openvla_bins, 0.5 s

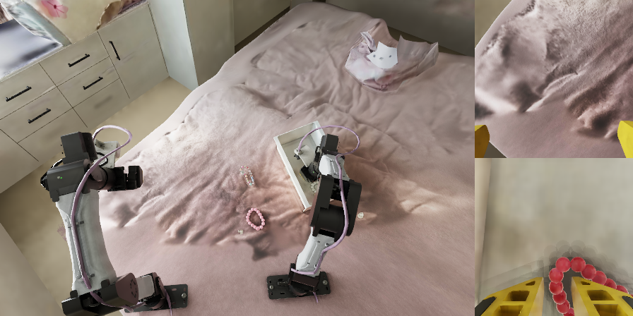R 280 57 1072, -9 19 98, 82 -54 18, 20. L -339 59 771, -4 8 100, 100 -8 4, 94. Camera 979, -2 -54 -84

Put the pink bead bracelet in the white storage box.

129 120 91 143 145 152 54 128 128 128 128 128 128 255
